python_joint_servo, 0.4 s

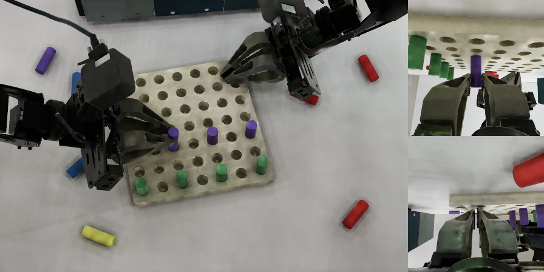R joints 9 49 4 68 64 -139, 401 -31 28, -17 82 -55, -98 -18 3, 2. L joints -12 31 45 -102 51 158, 300 57 49, 13 -81 -58, 98 21 -7, 12. Camera -1 5 702, 42 0 -91, 0 -100 0
right.servo_j([0.158, 0.854, 0.063, 1.189, 1.124, -2.418])
right.gripper.move(0.002)
left.servo_j([-0.213, 0.539, 0.790, -1.779, 0.897, 2.764])
left.gripper.move(0.012)

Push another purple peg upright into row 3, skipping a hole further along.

right.servo_j([0.170, 0.872, 0.062, 1.166, 1.094, -2.416])
right.gripper.move(0.001)
left.servo_j([-0.210, 0.556, 0.771, -1.754, 0.893, 2.745])
left.gripper.move(0.000)
